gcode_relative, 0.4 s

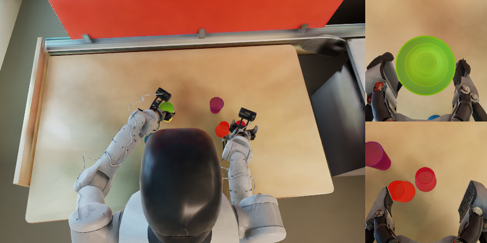R 408 -322 191, 70 -35 -62, -44 -90 0, 102. L 542 38 112, 55 -39 -74, -59 -81 0, 80. Camera 6 -10 1323, 36 -2 -93, -6 -100 0

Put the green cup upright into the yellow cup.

T1 G91 G1 X0.0 Y0.0 Z0.0 A0.0 B0.0 C0.0 S102.3
T2 G91 G1 X0.0 Y0.0 Z-19.0 A0.0 B0.0 C0.0 S69.3
